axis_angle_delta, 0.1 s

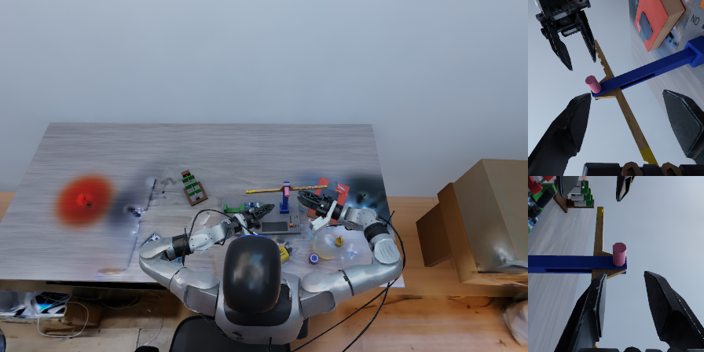R 303 -119 220, 44 90 0, 0 0 100, 33. L 273 -17 181, 53 -82 -21, 16 34 -93, 66. Camera -99 -28 1049, 50 3 -87, 2 -100 -2

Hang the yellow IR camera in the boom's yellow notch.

right position: -0.1 0.0 -0.4; rotation: -0.57 0.68 0.46 0.7; gripper: 3.4
left position: -2.5 -0.8 -2.2; rotation: 0.81 -0.15 -0.57 19.5; gripper: 6.8
